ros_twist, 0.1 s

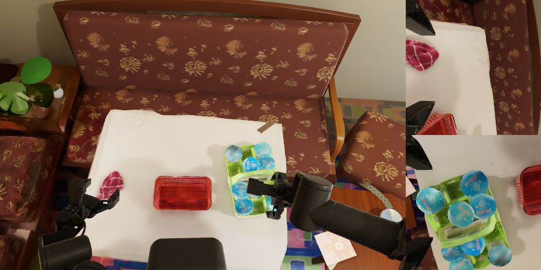R 357 -262 167, 20 9 -98, 97 -15 19, 108. L 367 333 157, 78 -20 -59, -25 -97 1, 108. Camera 58 -40 1220, 45 3 -90, 6 -100 0

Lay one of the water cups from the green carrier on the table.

right_twist: {linear: {x: -0.013, y: -0.047, z: -0.034}, angular: {x: -0.66, y: 0.20, z: 0.35}}
right_gripper: {position: 0.108}
left_twist: {linear: {x: 0.000, y: 0.000, z: 0.000}, angular: {x: 0.00, y: 0.00, z: 0.00}}
left_gripper: {position: 0.108}
